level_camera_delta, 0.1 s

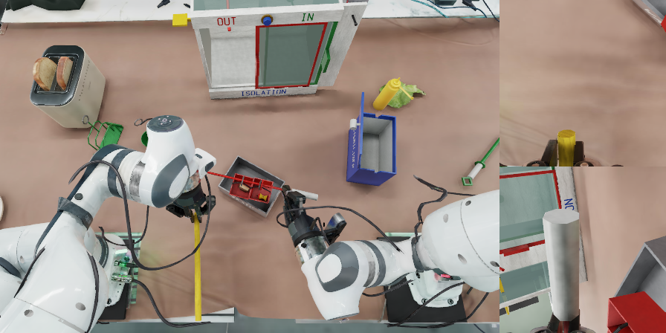R 91 834 218, -28 37 88, -13 90 -42, 6. L -162 839 141, 2 93 -37, 99 2 12, 13. Camera 1037, -1 94 33, 100 1 0

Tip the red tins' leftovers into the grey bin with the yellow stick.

R500500500500500500494 L492497512494477510487
